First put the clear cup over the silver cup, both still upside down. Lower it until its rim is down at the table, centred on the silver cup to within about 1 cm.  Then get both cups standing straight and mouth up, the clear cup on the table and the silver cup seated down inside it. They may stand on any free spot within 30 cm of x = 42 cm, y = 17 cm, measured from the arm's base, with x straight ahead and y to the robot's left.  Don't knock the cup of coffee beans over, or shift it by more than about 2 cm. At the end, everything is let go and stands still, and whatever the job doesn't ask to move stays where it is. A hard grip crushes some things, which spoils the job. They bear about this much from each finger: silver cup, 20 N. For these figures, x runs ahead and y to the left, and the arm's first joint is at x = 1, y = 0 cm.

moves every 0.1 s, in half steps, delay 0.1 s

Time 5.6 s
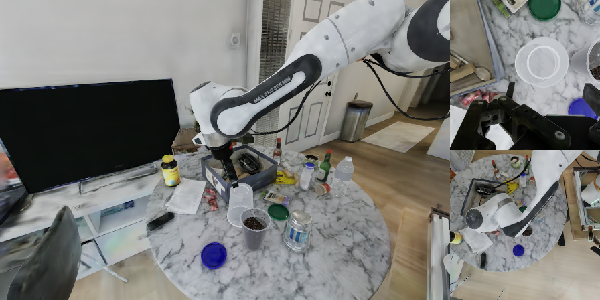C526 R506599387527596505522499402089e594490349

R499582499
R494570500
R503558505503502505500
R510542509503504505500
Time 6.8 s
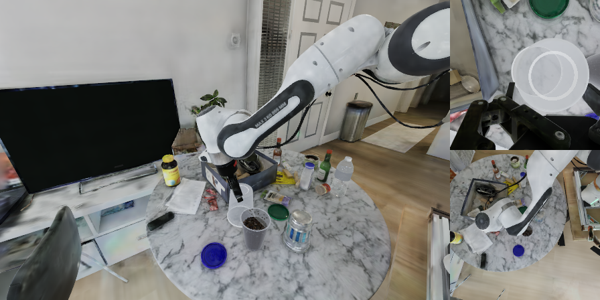C526 R510615388528596504523497403089e592495352

R529490504505502507500
R526490504503504505500
R521490503504504504500
R517490502504504504500
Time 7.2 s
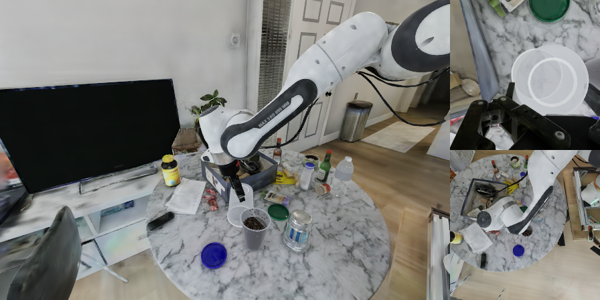C526 R512615389528596504523498403089e593493352

R513492501503502505500
R513492501503502505500
R513492501503502505500
R516492500
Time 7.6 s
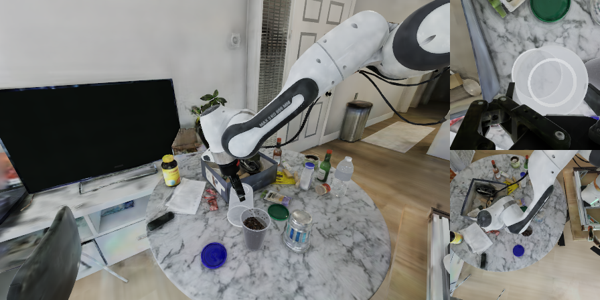C526 R512614389526596505523499403089e594492352

R517496496
R512502492
R507506493
R500506494
